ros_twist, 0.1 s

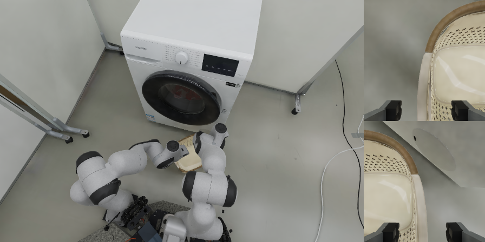R 531 -241 173, 6 6 -100, 65 -76 0, 49. L 334 -26 170, -1 0 -100, 68 -74 0, 53. Camera 12 -168 1444, 44 12 -89, 27 -96 0

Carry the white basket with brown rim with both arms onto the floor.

right_twist: {linear: {x: 0.002, y: 0.000, z: 0.003}, angular: {x: 0.00, y: 0.00, z: 0.00}}
right_gripper: {position: 0.043}
left_twist: {linear: {x: 0.000, y: 0.000, z: 0.000}, angular: {x: 0.00, y: 0.00, z: 0.02}}
left_gripper: {position: 0.046}
